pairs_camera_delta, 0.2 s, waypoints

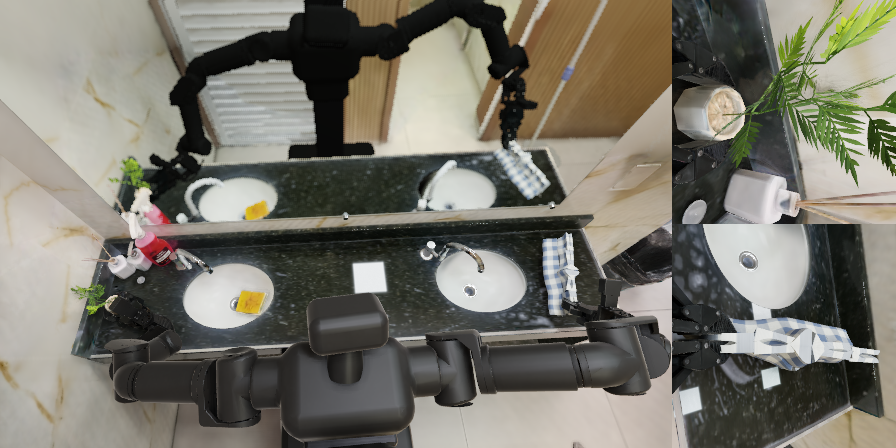R 762 257 1186, 3 -10 99, 100 8 -2, 7. L -790 281 1283, -86 -19 47, 41 -80 44, 59. Camera 1272, -1 -49 -87

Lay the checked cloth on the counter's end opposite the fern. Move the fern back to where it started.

R: position x=+36 y=-5 z=+32 rotation rx=-6.5 ry=+2.4 rz=+2.7 grip=-7 | L: position x=-2 y=+1 z=+3 rotation rx=-0.3 ry=+0.0 rz=-0.1 grip=-12
